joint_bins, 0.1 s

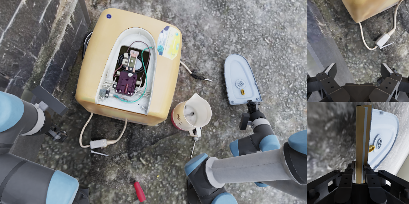R joints -245 -62 145 -215 -56 216, 442 -598 82, 75 -26 -61, 66 18 73, 13. L joints -204 -116 116 -90 -90 17, 332 308 315, 0 1 -100, -65 -76 0, 85. Camera 271 87 957, 20 -17 -96, -4 -99 17

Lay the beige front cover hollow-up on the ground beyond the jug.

127 131 130 125 131 133 0 128 128 128 128 128 128 255
